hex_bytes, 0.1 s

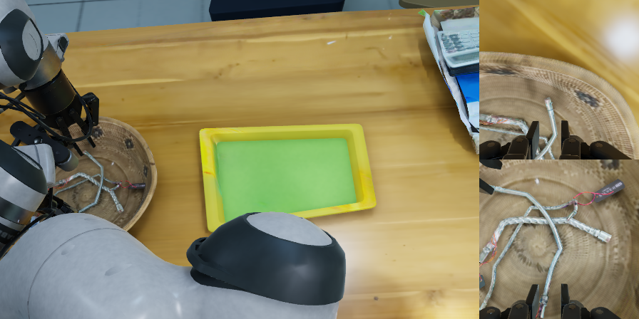R -360 797 390, 15 97 21, 83 -1 -55, 25. L -347 794 527, 16 97 -19, 77 -1 64, 25. Camera 848, -5 85 52, 100 6 0

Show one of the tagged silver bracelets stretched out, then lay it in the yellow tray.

7F17FF82C800800800B8980B80282E800800800B89
